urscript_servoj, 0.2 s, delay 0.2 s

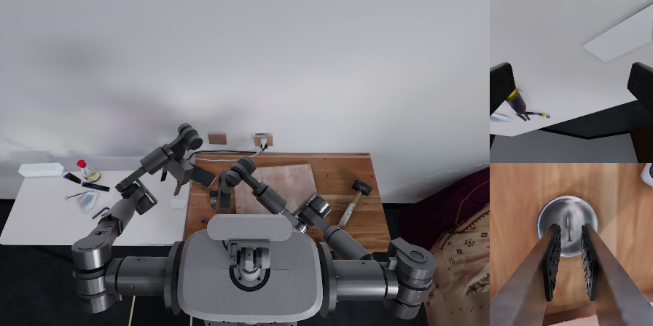R joints 148 -116 -131 -57 29 96 -34, 401 149 32, 12 28 -95, 99 -4 12, 15. L joints -135 -83 145 -81 -46 132 -11, 452 371 77, -36 35 -87, -70 -71 0, 93. Camera -123 -4 1251, 51 3 -86, 2 -100 -2
servoj([2.5811, -2.0180, -2.2901, -0.9982, 0.5002, 1.6832, -0.5976]) # right
rq_move(213) # right
servoj([-2.3591, -1.4472, 2.5326, -1.4065, -0.7997, 2.3051, -0.1916]) # left
rq_move(3) # left

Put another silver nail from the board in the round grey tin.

servoj([2.6221, -1.9636, -2.2759, -1.1327, 0.5606, 1.8581, -0.5752]) # right
rq_move(219) # right
servoj([-2.3592, -1.4410, 2.5349, -1.4050, -0.7983, 2.3051, -0.1853]) # left
rq_move(1) # left
